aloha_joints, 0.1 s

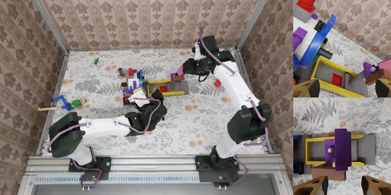R joints 13 94 92 -57 -10 17, 394 -186 226, 46 28 -84, 4 -96 -29, 36. L joints -67 89 53 6 -63 -62, 282 9 204, 97 -4 -24, 11 -82 57, 59. Camera -158 1 948, 49 3 -87, 0 -100 -3
[-1.173, 1.550, 0.925, 0.112, -1.101, -1.088, 0.63, 0.221, 1.640, 1.608, -0.989, -0.180, 0.299, 0.38]

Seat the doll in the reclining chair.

[-1.132, 1.450, 0.949, -0.257, -1.094, -1.019, 0.68, 0.221, 1.640, 1.608, -0.989, -0.180, 0.299, 0.39]
